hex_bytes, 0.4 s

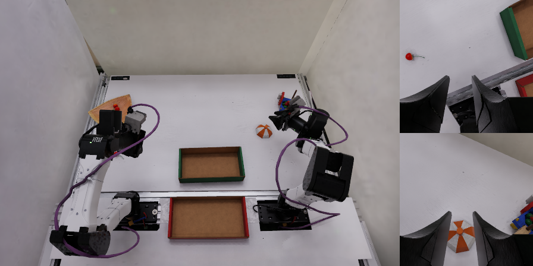R 317 803 567, -61 14 78, 78 -2 62, 33. L -251 750 380, 23 82 52, 92 0 -40, 36. Camera 937, -1 86 51, 100 1 0

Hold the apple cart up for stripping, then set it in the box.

8F498D79F3A5597AC19C080080080080080080095E
